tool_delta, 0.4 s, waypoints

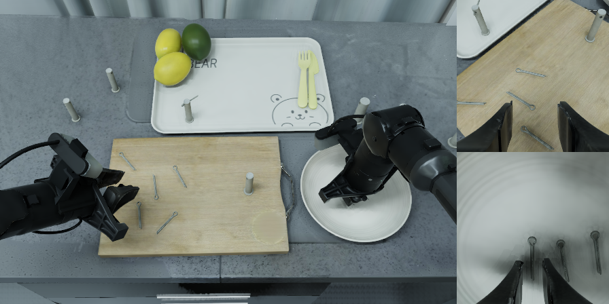R 218 682 314, 0 100 1, 90 0 44, 14. L -162 566 277, 53 67 52, 70 0 -72, 31. Camera 705, 0 86 51, 100 1 0

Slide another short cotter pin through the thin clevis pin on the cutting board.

R498500508500499500499 L500500500500500500501
